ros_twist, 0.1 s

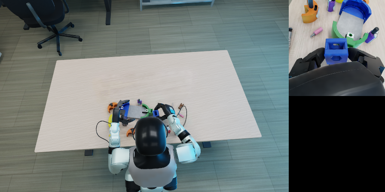R 301 -52 88, 5 76 -65, 97 12 21, 38, tips -12 58 127, -12 105 125, -47 42 56. L 276 103 224, 29 -96 -5, 88 25 40, 94, tips 19 25 124, 20 135 130, 46 40 54. Camera -112 27 1105, 47 -1 -88, -5 -100 -2

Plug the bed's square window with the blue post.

right_twist: {linear: {x: 0.031, y: -0.002, z: -0.019}, angular: {x: 0.36, y: 0.36, z: -0.41}}
right_gripper: {position: 0.000}
right_thumb: {thumb_x: 0.000, thumb_y: 0.000, thumb_z: 0.000}
right_index: {index_x: 0.000, index_y: 0.000, index_z: 0.000}
right_middle: {middle_x: 0.000, middle_y: 0.000, middle_z: 0.000}
left_twist: {linear: {x: 0.000, y: 0.000, z: 0.000}, angular: {x: 0.00, y: 0.00, z: 0.00}}
left_gripper: {position: 0.094}
left_thumb: {thumb_x: 0.000, thumb_y: 0.000, thumb_z: 0.000}
left_index: {index_x: 0.000, index_y: 0.000, index_z: 0.000}
left_middle: {middle_x: 0.000, middle_y: 0.000, middle_z: 0.000}
